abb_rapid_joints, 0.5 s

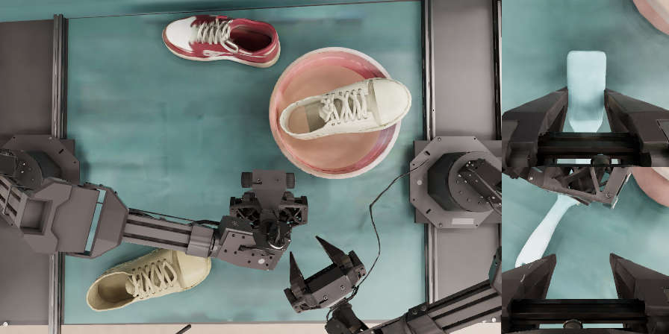R joints 45 18 20 -48 76 127, -137 -124 96, 66 37 -65, 50 -86 1, 56. L joints -14 42 -23 30 80 -112, -21 -46 48, 49 -1 -87, 1 -100 2, 30. Camera 4 -9 854, 3 0 -100, 0 -100 0
T_ROB_R: MoveAbsJ [45.2,17.9,20.2,-47.8,75.6,127.1], vmax, fine, tool0;
T_ROB_R: g_MoveTo 55.9;
T_ROB_L: MoveAbsJ [-13.8,42.0,-23.4,30.0,79.7,-112.4], vmax, fine, tool0;
T_ROB_L: g_MoveTo 30.4;

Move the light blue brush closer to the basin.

T_ROB_R: g_MoveTo 56.1;
T_ROB_L: MoveAbsJ [-13.6,43.4,-22.7,29.6,79.5,-112.8], vmax, fine, tool0;
T_ROB_L: g_MoveTo 0.0;
